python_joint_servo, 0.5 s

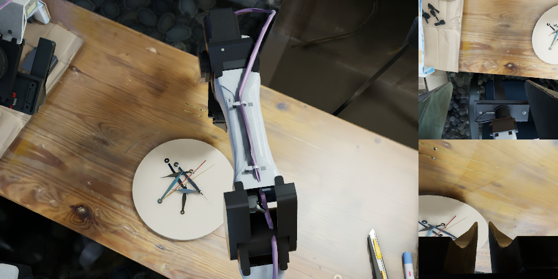R joints 28 142 136 -77 4 9, 419 -9 83, 14 -1 -99, 33 -94 5, 13. L joints 12 85 111 -88 5 10, 271 279 327, 49 2 -87, 2 -100 -1, 87. Camera 20 -113 1111, 33 12 -94, 35 -94 0
right.servo_j([0.495, 2.479, 2.372, -1.343, 0.071, 0.159])
right.gripper.move(0.013)
left.servo_j([0.211, 1.476, 1.936, -1.528, 0.083, 0.176])
left.gripper.move(0.087)

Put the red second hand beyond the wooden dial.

right.servo_j([0.524, 2.408, 2.211, -1.333, 0.016, 0.634])
